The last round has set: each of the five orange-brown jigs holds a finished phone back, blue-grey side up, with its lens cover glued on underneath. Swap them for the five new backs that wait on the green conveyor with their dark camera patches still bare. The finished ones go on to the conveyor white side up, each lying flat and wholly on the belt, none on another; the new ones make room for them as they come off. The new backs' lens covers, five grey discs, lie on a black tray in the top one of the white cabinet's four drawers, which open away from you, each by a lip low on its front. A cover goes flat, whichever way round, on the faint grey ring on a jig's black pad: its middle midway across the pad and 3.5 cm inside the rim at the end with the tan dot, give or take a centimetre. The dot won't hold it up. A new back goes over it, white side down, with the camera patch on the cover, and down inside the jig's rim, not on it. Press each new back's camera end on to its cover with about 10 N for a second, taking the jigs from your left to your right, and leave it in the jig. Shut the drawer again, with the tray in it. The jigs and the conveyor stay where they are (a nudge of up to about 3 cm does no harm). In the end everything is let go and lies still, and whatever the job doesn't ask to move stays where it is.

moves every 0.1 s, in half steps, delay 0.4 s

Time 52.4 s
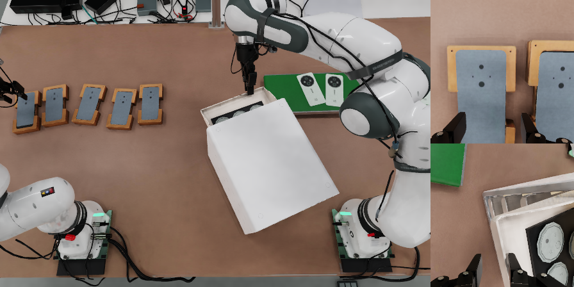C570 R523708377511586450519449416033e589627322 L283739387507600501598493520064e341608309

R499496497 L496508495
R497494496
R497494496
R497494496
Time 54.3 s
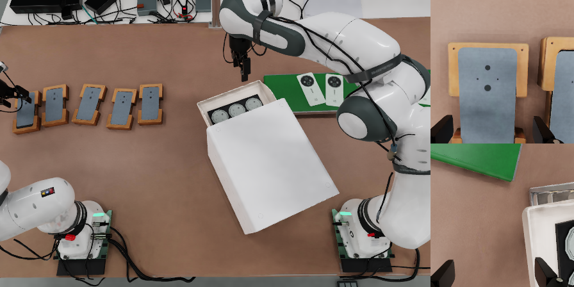C570 R515706393506596474528473408089e587627321 L278749386503600500598497521088e339612313

R471514559520490504500 L495502502
R476514550518492505500 L496500500
R482512538512494502500 L496500498
R487514529509496500500 L496502498
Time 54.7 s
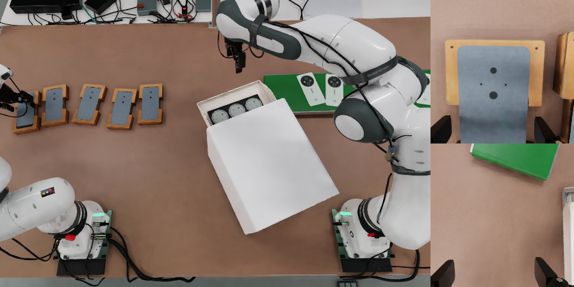C570 R509705404502599489534489407089e585628321 L277756385501600499598499521090e338616317

R491514520507496499460 L496502498
R491514518505498498460 L498504499
R493506512504498497460 L498506499
R495496509504498497462 L498508499
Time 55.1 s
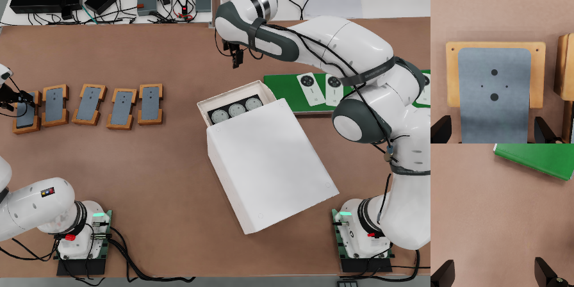C570 R507705410499600497537497407089e585629321 L276756386500600499598500520090e338616317

R496472507503498499478 L500508500
R499450502501498498484 L500510500
R503444499 L500508500
R506446497 L500506500
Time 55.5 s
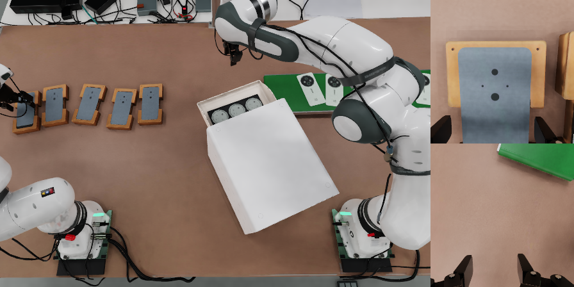C570 R506705410499600498538499407051e585629321 L276757385500600499598500519090e338616317

R505466498 L499504502
R505486498
hold
R503506499
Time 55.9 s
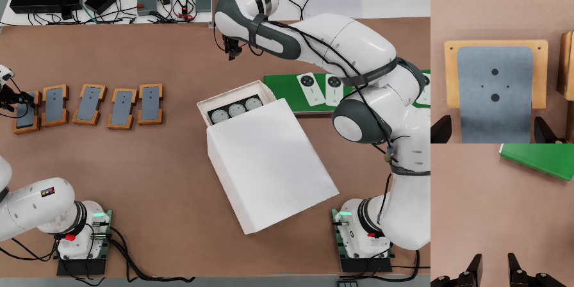C570 R506700411498600499538500407032e585629320 L276758385500600499598501519090e337617317

R503506499
R503506499
R502506501
R501504503
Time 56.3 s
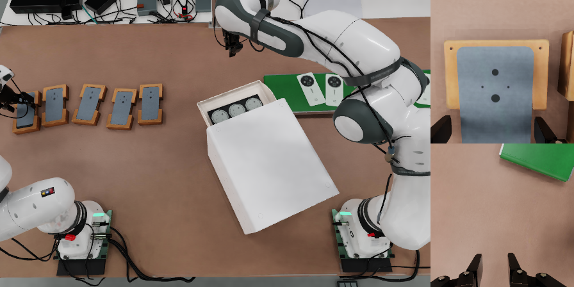C570 R506695411498600499538500408032e585628320 L276758385500600499598501519090e337617317

R497504505
R497504505
R497504505
R497504505
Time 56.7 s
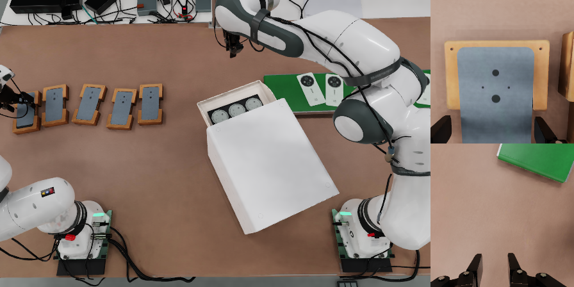C570 R507695410499600498538499408032e585628320 L276758385500600499598501519090e337617317

hold
hold
hold
hold
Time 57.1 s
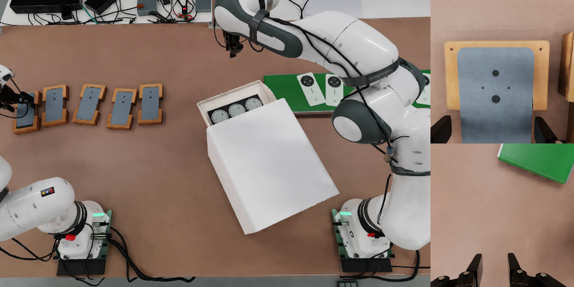C570 R506696410500600499539499408032e585629320 L276758385500600499598500519090e337617317

hold
hold
hold
R507500486 L503500499
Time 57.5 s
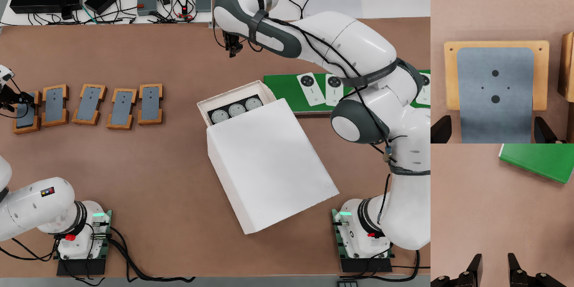C570 R506696411500600499539499408032e584629321 L276758385500600499598500519090e337617317

R513500471
R530502435 L504500500
R546502400503500499500 L507498499
R565500369 L507498499
R580498345 L505498498
R581506351 L505498498
R577518367 L504498497
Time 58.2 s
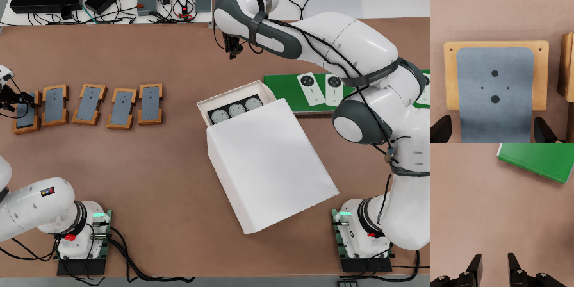C570 R506697409500600499539499408032e585626318 L276758386500600499598500519090e337617317

R560536403504506502500 L504498497
R542550434504506502500 L504498497
R527548458504506502500 L504498497
R515540472502508501500 L504498497
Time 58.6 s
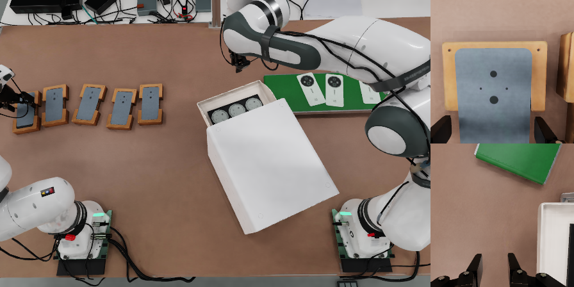C570 R513697393501600499541499409032e593611307 L276758386500600499598500519090e337617317

R509524480502508501500 L504498497
R507510483504508502500 L504498497
R503504486504508502500 L504498497
R503502486504508502500 L504498497
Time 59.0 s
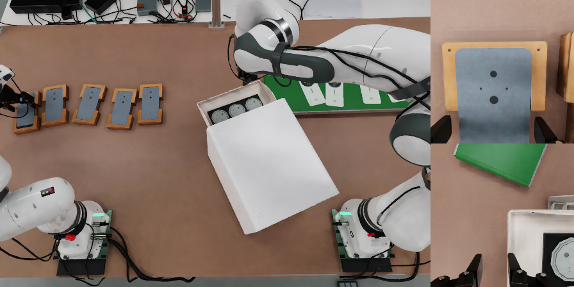C570 R518704385501600499542499409032e598605301 L276758386500600499598500519090e337617317

R503502486503506504500 L503498499
R503502486503506504500 L503496499
R506504485502506501500 L503496499
R507502486 L501496498
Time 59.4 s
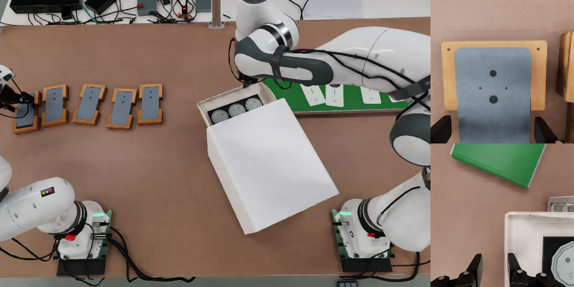C570 R519705384501600499542499409032e598605301 L276758386500600499598500519090e337617317

R507500490
R505502496
R504504497
R504504497
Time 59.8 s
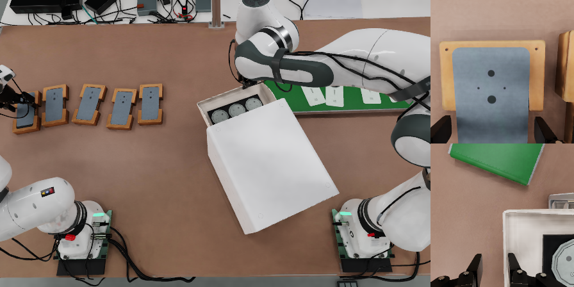C570 R518707383501600500540500408032e598605300 L277758386500600499598500519090e337617317

R503502499
hold
hold
hold
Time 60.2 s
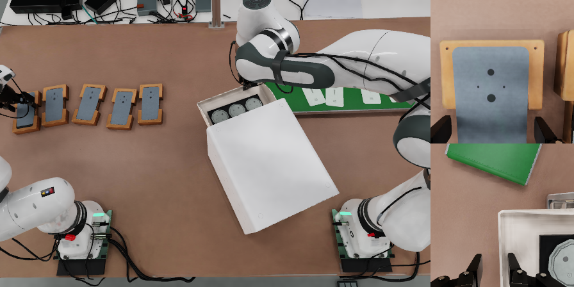C570 R519707382501600500539500408032e599604300 L277758385500600499598500519090e337617317

R501498503 L500500500500500500491
R500498504 L499500502500500500491
R496500512 L499500502500500500487
R491500520 L499500502500500500495
R485500537 L499504502500500500495
R476502553 L499508502
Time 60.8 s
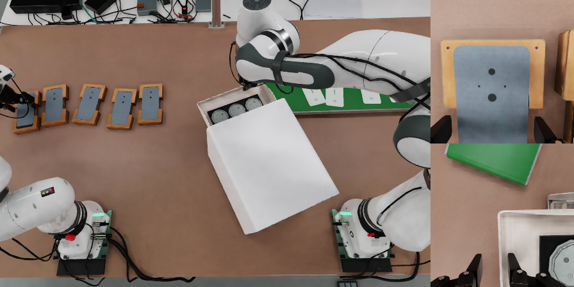C570 R519707382501600500539500408032e599604300 L277758385500600499598500519085e337617317

R469506572 L499512502
R462512584 L499514502
R458514593 L498514504500500500490
R455516598 L498514504500500500490
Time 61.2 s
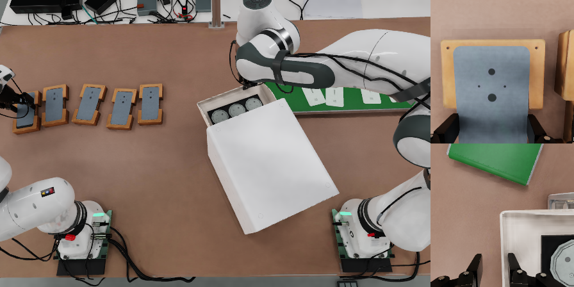C570 R518707384500600501539501408032e598605300 L277758385500600499598500519076e337617317

R455516598 L498508504502500501491
R456516596496494498500 L498502504502500501492
R459514589498494499500 L498482504502500501492
R462514584497492501500 L498464504500500500492
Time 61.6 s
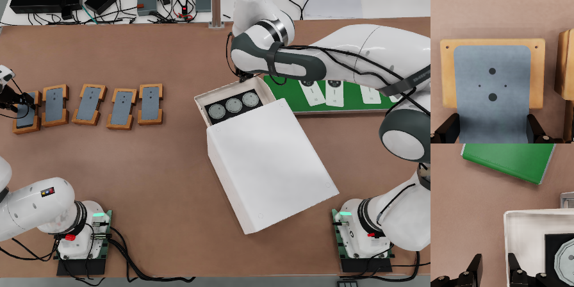C570 R515706392500600502537501407032e595609305 L277758385500600499598500519074e337616317

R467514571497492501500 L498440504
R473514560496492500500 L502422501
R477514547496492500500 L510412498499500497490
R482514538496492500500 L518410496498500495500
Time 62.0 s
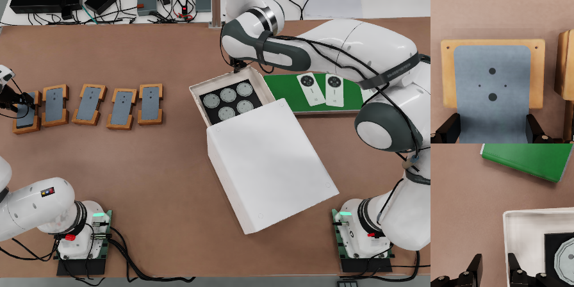C570 R510706402500600502536502407032e589617313 L277757385500600499598500519073e338616317

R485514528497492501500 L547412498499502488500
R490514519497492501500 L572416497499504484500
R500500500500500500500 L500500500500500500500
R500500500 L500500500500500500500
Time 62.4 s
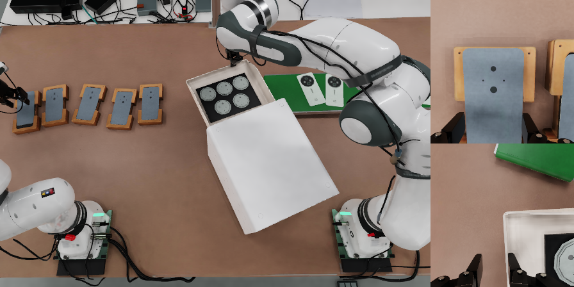C570 R507706409500600502536501407032e586624318 L277747387500600501598499520064e340612313

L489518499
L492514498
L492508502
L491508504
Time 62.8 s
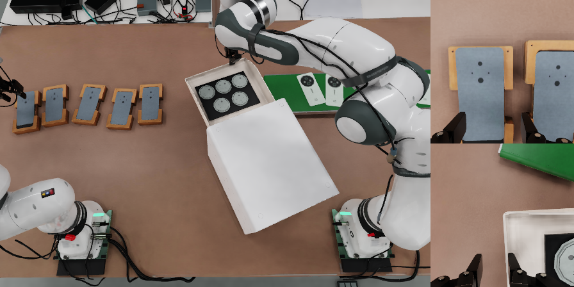C570 R506706410500600502536502407032e585626319 L282737387504600501598496519063e343607308

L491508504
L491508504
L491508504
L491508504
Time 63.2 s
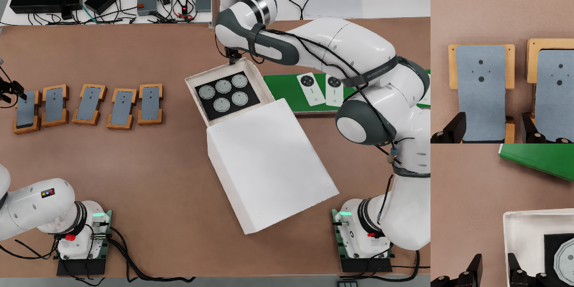C570 R507706411500600502536502407032e585626319 L282738387504600501598496520063e343607308

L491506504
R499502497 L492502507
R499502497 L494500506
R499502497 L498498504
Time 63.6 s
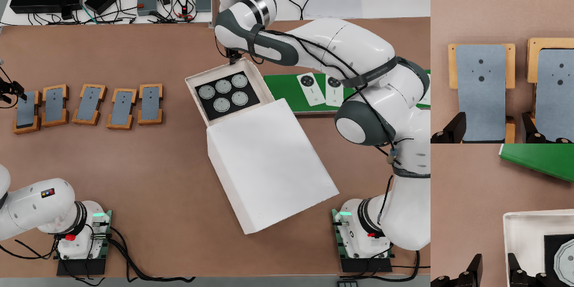C570 R507706411501600503536502407032e585626319 L282739386504600501598496520063e343607308

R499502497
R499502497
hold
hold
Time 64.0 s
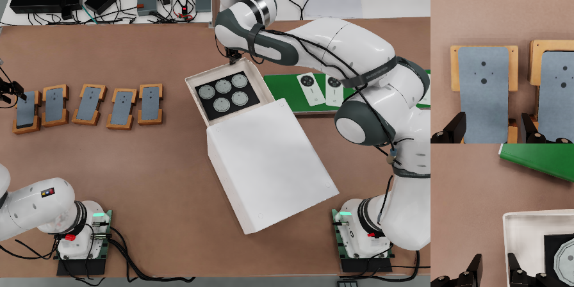C570 R507706411500600502536502407032e585626319 L281739387504600501598496520063e342608309

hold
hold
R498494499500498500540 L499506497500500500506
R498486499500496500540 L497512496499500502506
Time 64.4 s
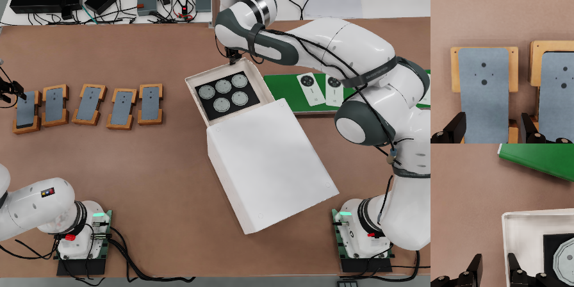C570 R507706410500600502535502406032e585626319 L281739387504600501598496519063e342608309

R499464497498494499540 L489530494498500504516
R499442497497494501540 L483548493498498504510
R498436499497494501529 L480566494499498506518
R497440501499494502516 L479576493499498506508
R493456501502494505500 L482574495499498506510
